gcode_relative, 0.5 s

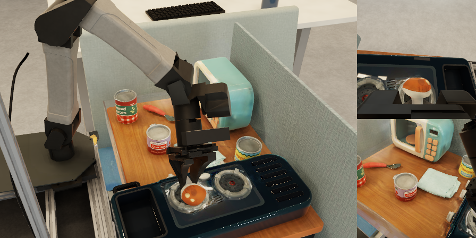R 259 -205 75, -9 -63 -77, -99 0 12, 20. Camera 52 -715 692, 26 74 -62, 95 -33 1

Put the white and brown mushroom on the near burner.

G91 G1 X0.3 Y0.3 Z0.6 A-0.2 B-0.5 C0.0 S41.4
